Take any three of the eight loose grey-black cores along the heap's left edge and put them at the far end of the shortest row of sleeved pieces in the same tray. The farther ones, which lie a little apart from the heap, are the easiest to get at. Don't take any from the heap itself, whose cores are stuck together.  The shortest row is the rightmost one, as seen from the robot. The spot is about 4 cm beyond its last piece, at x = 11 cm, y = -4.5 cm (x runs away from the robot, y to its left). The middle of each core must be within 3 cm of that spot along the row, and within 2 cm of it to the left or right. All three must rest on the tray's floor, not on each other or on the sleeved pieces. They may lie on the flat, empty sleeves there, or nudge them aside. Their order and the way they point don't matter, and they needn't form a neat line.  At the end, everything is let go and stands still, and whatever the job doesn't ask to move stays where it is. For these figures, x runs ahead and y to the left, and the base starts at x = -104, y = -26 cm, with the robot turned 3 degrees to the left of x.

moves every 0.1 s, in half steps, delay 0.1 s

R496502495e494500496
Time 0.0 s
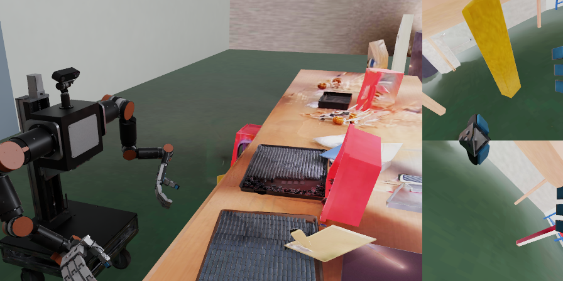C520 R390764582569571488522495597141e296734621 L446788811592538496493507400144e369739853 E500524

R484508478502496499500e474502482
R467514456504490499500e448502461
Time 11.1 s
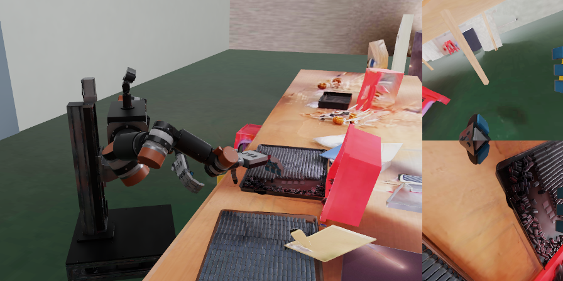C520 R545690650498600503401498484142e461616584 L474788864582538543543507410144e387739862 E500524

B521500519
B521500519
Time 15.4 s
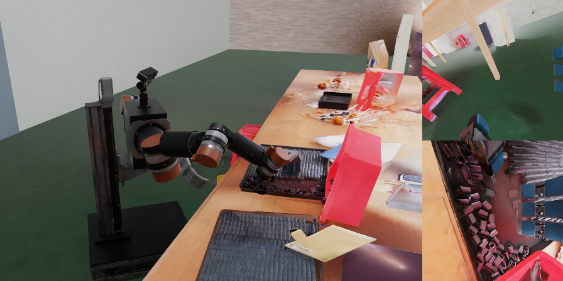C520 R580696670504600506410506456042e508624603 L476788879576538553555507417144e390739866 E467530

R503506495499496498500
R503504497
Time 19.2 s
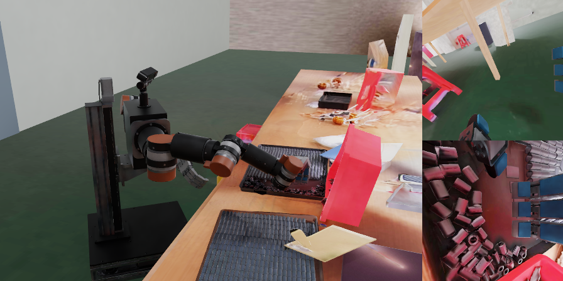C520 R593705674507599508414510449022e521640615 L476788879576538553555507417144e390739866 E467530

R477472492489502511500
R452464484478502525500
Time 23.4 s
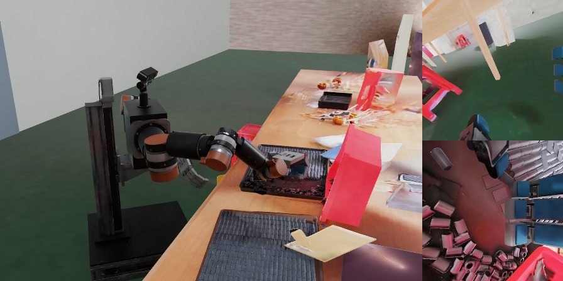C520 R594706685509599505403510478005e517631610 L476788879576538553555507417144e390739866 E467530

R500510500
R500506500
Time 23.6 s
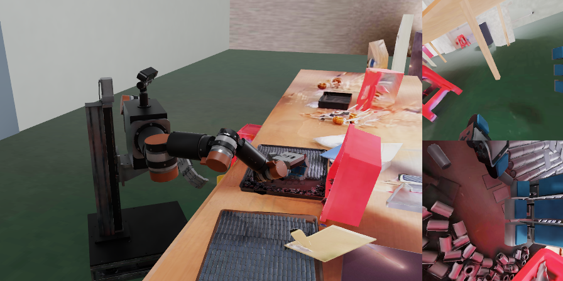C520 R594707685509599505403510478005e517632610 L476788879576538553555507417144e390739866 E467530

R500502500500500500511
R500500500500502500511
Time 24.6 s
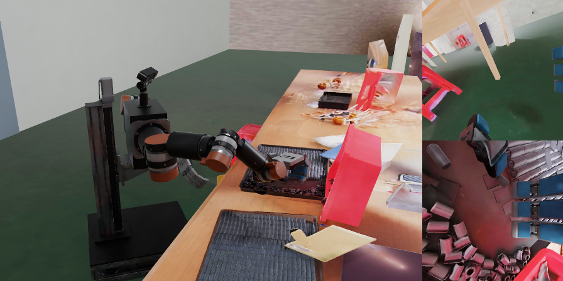C520 R594706685509599505403510479021e517632610 L476788879576538553555507417144e390739866 E467530

R500486500
R500482500
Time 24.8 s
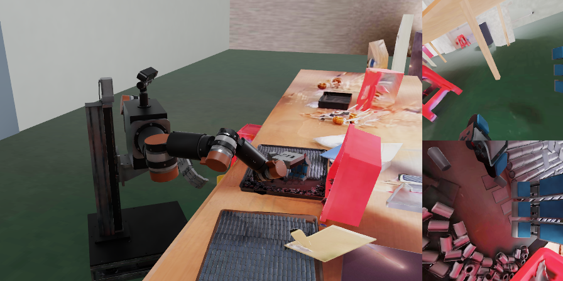C520 R594705686509599505403510479021e516631610 L476788879576538553555507417144e390739866 E467530

R485478492490512503500
R472476483478524504500
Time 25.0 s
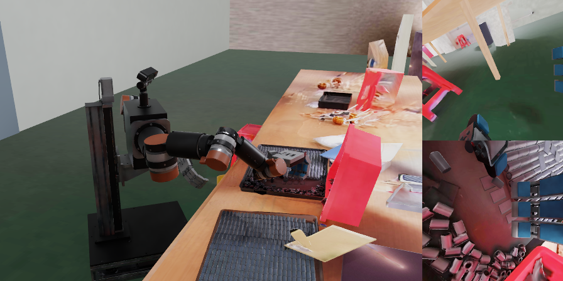C520 R593703685509600500402509483021e514628609 L476788879576538553555507417144e390739866 E467530

R466466482478526504500
R460466482479526506500
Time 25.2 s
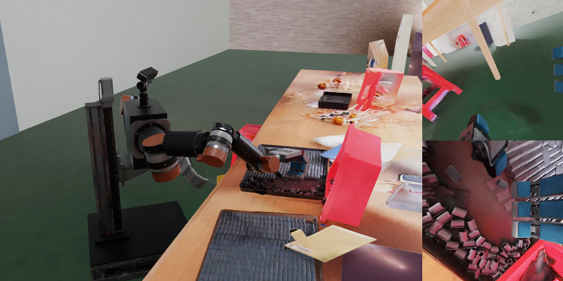C520 R589700682507599490400506493021e510622607 L476788879576538553555507417144e390739866 E467530

R457466481479526506500
R457466479479528506500
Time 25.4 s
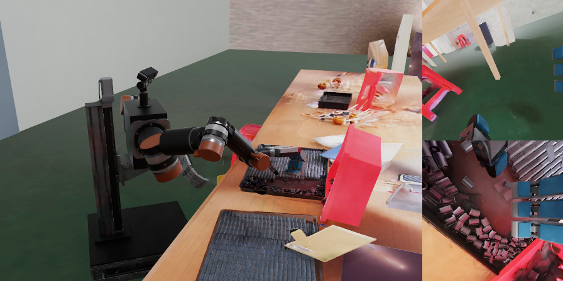C520 R585697680503598481400503503021e505615610 L476788879576538553555507417144e390739866 E467530

R475480490488516503500
R494494502
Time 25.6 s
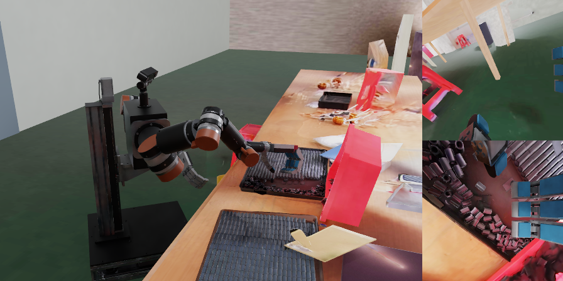C520 R582694678500597476401503510022e502610613 L476788879576538553555507417144e390739866 E467530

hold
hold
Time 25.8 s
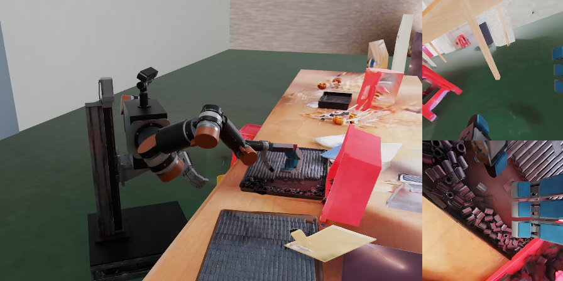C520 R581694678500597476401502510022e502609613 L476788879576538553555507417144e390739866 E467530

hold
R495508491
R491514484496500501500
R489516482
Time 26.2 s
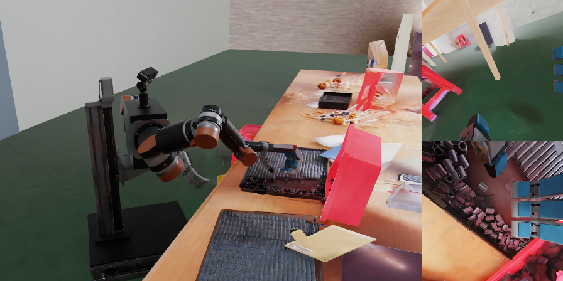C520 R581696676500597474401502510022e501610612 L476788879576538553555507417144e390739866 E467530

R493510491
R495514491498500501500
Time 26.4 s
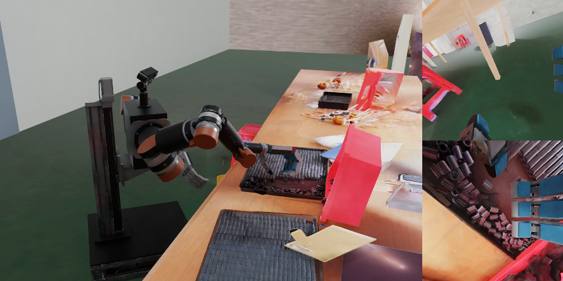C520 R580697675500597474401502510022e501610612 L476788879576538553555507417144e390739866 E467530

R492522488
R491524488498502501500
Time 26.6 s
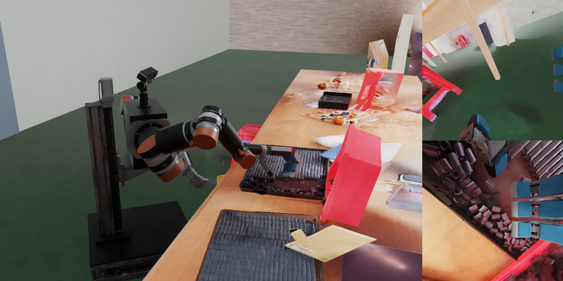C520 R579699674500596473400502510022e502610612 L476788879576538553555507417144e390739866 E467530

R493516491
R496518495496500501500
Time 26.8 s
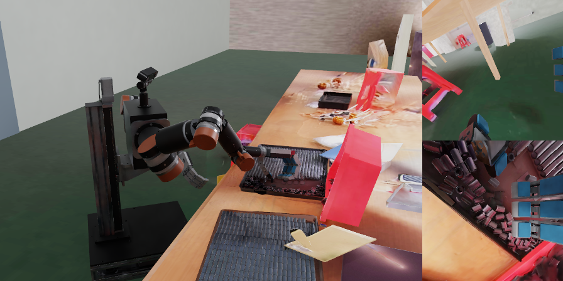C520 R578701673499596473401502511022e502611612 L476788879576538553555507417144e390739866 E467530

R496526495
R496528495
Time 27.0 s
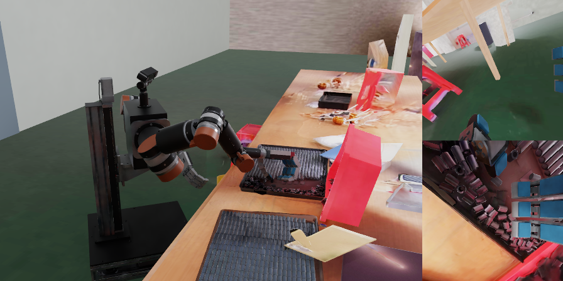C520 R578703672499596471401502511022e503612613 L476788879576538553555507417144e390739866 E467530

R497520497
R498518499e506502515
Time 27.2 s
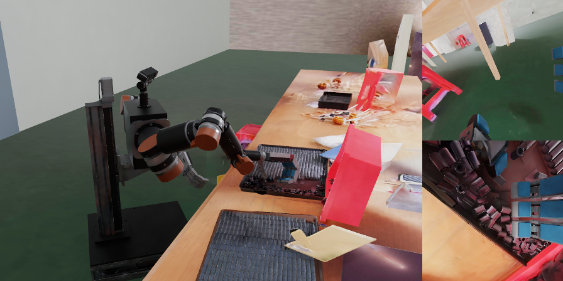C520 R578706672499596471401502511022e504612613 L476788879576538553555507417144e390739866 E467530

R500520500e509502518
R500514500
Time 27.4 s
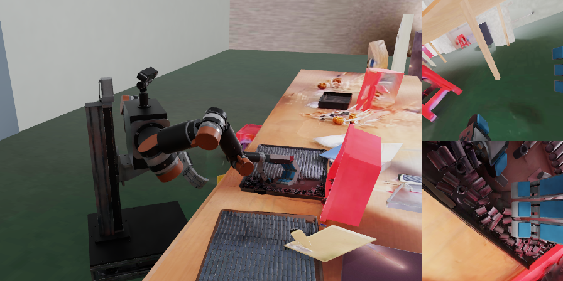C520 R578708672499596471401502511022e505613615 L476788879576538553555507417144e390739866 E467530

R500510500
R500508500498500501491
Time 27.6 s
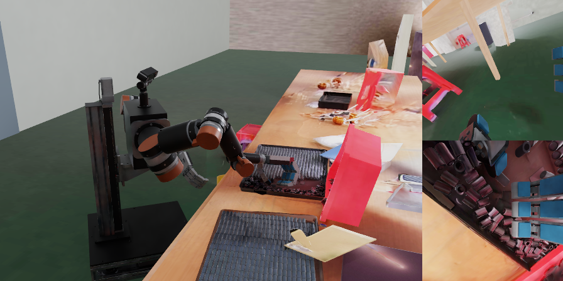C520 R578709672499596471401502511022e506613616 L476788879576538553555507417144e390739866 E467530

R500508500498500501491
R500504500500500500494
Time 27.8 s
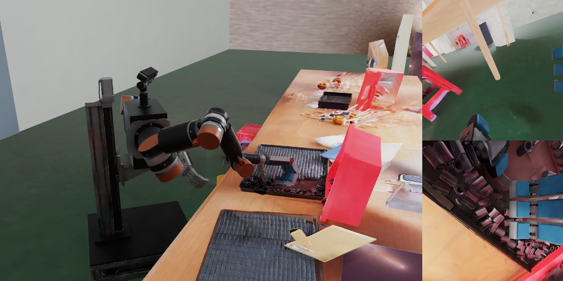C520 R578709672499596471401502511013e506614616 L476788879576538553555507417144e390739866 E467530

R500504500500500500493
R500500500
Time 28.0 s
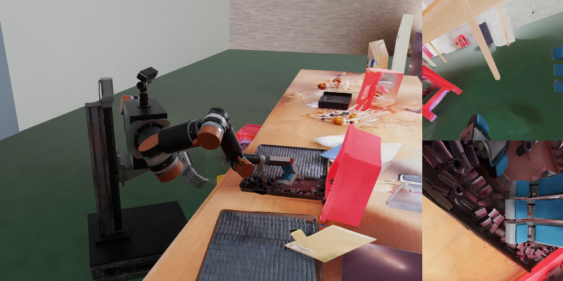C520 R578709672499596471401502511004e506614616 L476788879576538553555507417144e390739866 E467530

R498496499500500500505
R498488499
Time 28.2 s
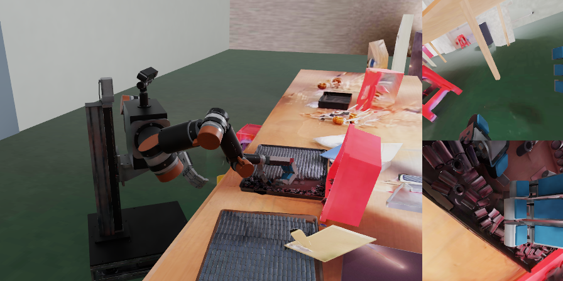C520 R577709672499596471401502510004e506613616 L476788879576538553555507417144e390739866 E467530

R500482500500500500505
R509480512512494497505
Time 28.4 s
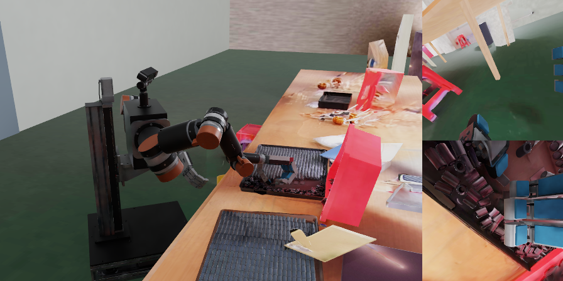C520 R577707672499596470401502510004e505613614 L476788879576538553555507417144e390739866 E467530

R518478522525486493500
R521478523527484493500
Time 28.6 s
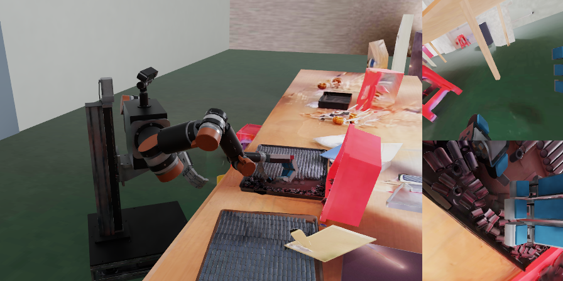C520 R579705675503598480400504505005e505615611 L476788879576538553555507417144e390739866 E467530

R523476525527486493500
R526474526527486493505
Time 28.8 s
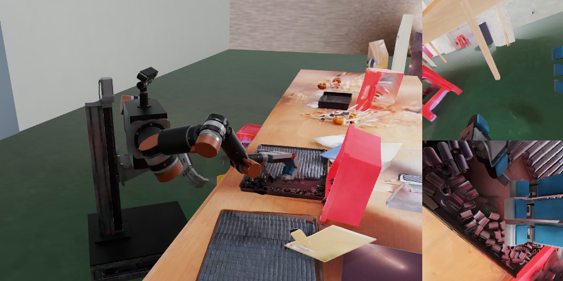C520 R581702678506599492400506500005e507619607 L477788879576538553555507417144e390739866 E467530

R526476526525486493505
R514488515513492496500
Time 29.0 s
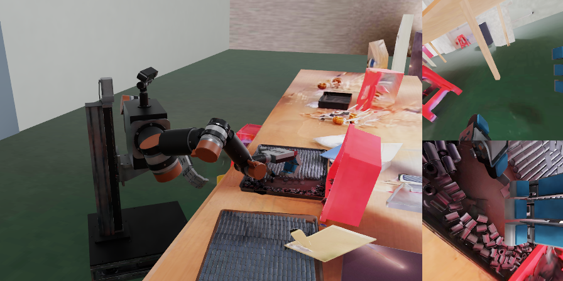C520 R584699681509600502401509495005e508621605 L477788879576538553555507417144e390739866 E467530

hold
hold
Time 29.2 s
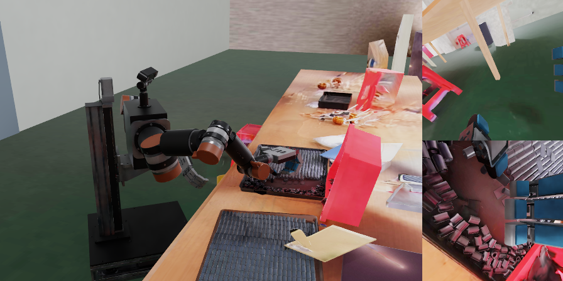C520 R585698682510599503401510494005e509622605 L476788879576538553555507417144e390739866 E467530

hold
R507502509500494500500
R514506519500486500500
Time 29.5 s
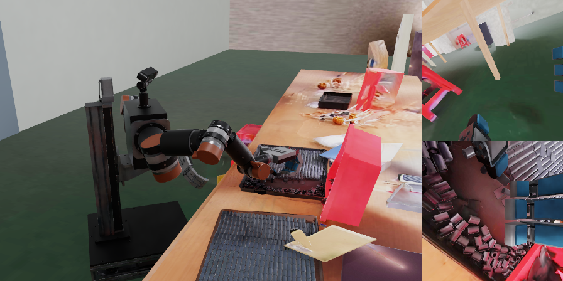C520 R585699682509599504401510492005e509623606 L477788879576538553555507417144e390739866 E467530

R517508522500484500500
R513506515498488499500
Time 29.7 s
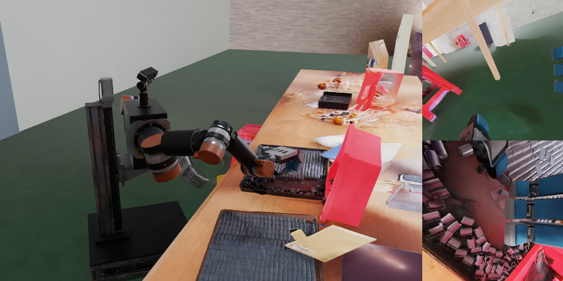C520 R587699685509599505401509486005e511623608 L477788879576538553555507417144e390739866 E467530

R510508514498486499500
R512512520500482500500
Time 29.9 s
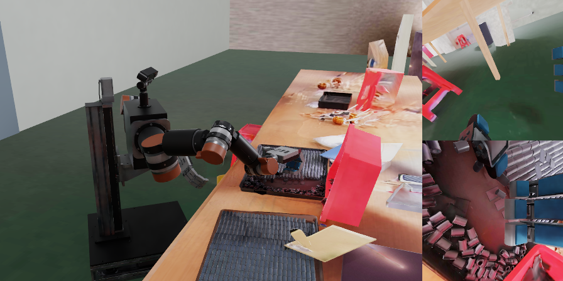C520 R588700686509600505402509481005e513625610 L477788879576538553555507417144e390739866 E467530

R513514517499484498500
R508518512500480500500
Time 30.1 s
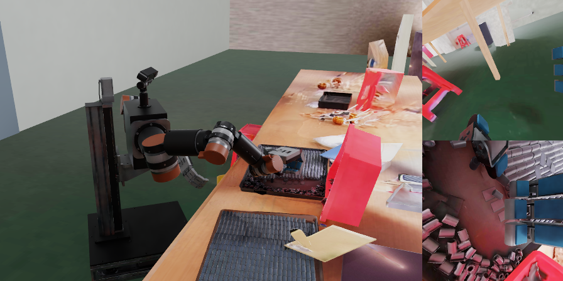C520 R589701688509599506404510474005e515626613 L477788879576538553555507417144e390739866 E467530

R507522511500474500500
R505518505498486499500
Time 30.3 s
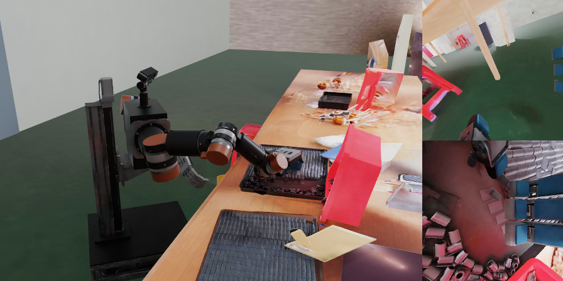C520 R590703689508599507407510465005e517629616 L477788879576538553555507417144e390739866 E467530

R502516499
R500510500
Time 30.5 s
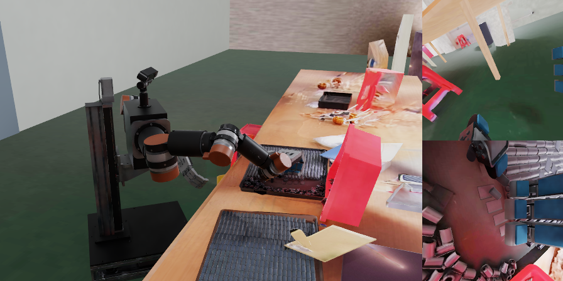C520 R590705690508599506407510464005e518630617 L476788879576538553555507417144e390739866 E467530

R500508500
R500504500500500500511
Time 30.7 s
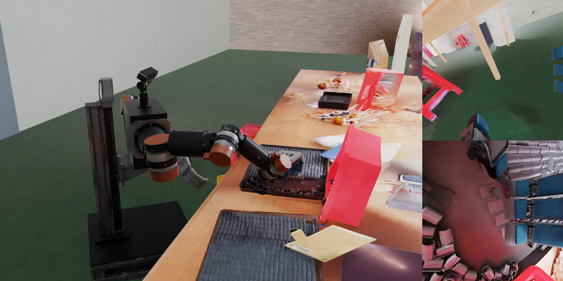C520 R590706690508600506407510464005e519631617 L476788879576538553555507417144e390739866 E467530

R500500500500500500511
R499500502
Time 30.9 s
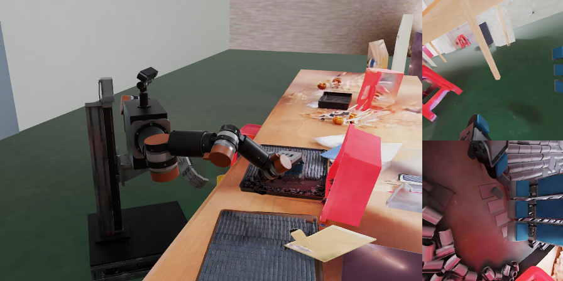C520 R590706690508600506407510464014e519631617 L476788879576538553555507417144e390739866 E467530

hold
hold
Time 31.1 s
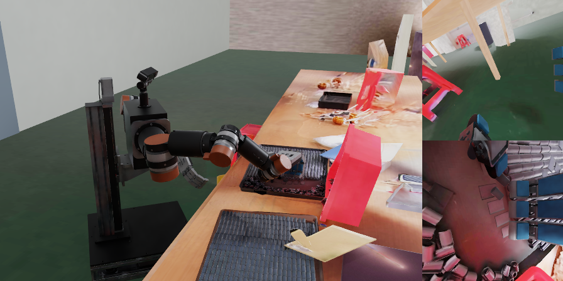C520 R590706690508600506407510464014e519631617 L476788879576538553555507417144e390739866 E467530

hold
R500498500500500500509
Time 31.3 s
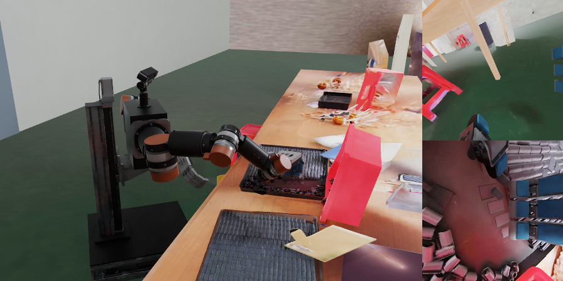C520 R590706690508600506407510464014e519631617 L476788879576538553555507417144e390739866 E467530

R500496500500500500509
R500494500500500500505
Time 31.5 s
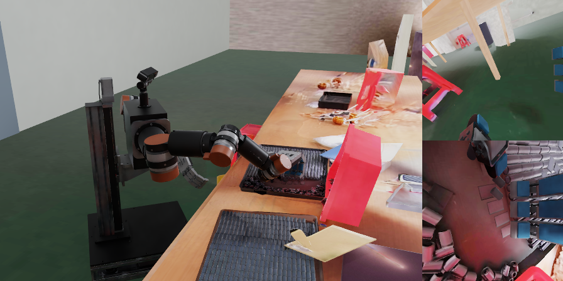C520 R590706690508599506407510464020e519630617 L476788879576538553555507417144e390739866 E467530

R500492500
R500486500
